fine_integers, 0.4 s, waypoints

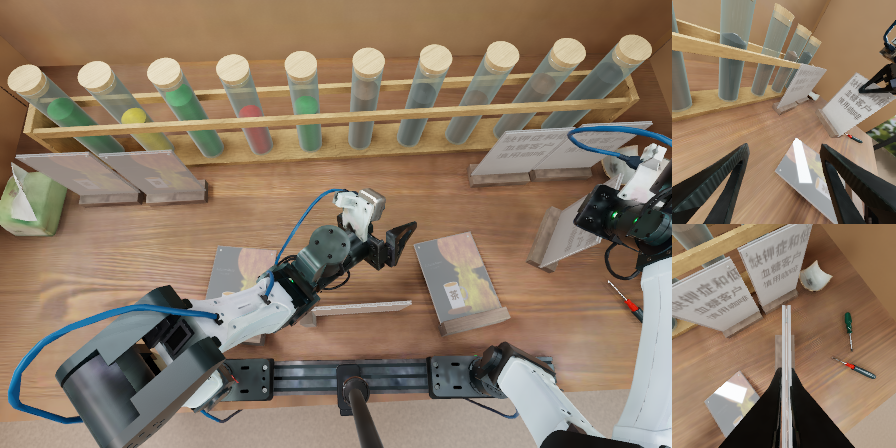R 257 -403 223, 44 -30 -85, -50 -86 4, 6. L 272 -80 162, 58 -77 -25, -65 -63 43, 72. Camera 62 27 786, 31 -1 -95, -2 -100 0
25651,-40301,22314,27611,-7233,7760,630,27250,-8039,16208,19516,-4584,11944,7184

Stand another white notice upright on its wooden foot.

24668,-44771,18601,28619,-5952,7669,0,27707,-8148,17687,18997,-3896,10730,7222
